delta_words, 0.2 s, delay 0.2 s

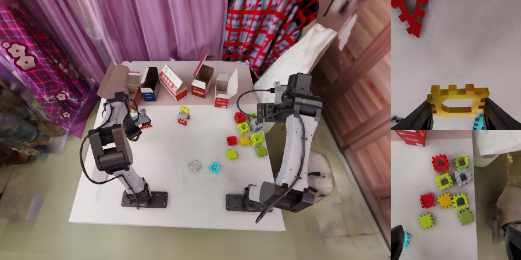R 290 650 408, 1 90 44, 100 0 -2, 98. L -299 879 436, -3 100 -4, 65 -1 -76, 50. Camera 944, 0 88 47, 100 0 0

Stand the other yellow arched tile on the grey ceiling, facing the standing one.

R right 0 L right 49 up 32 away 6 tipaway 16 ccw 7 tipright 16 close 3
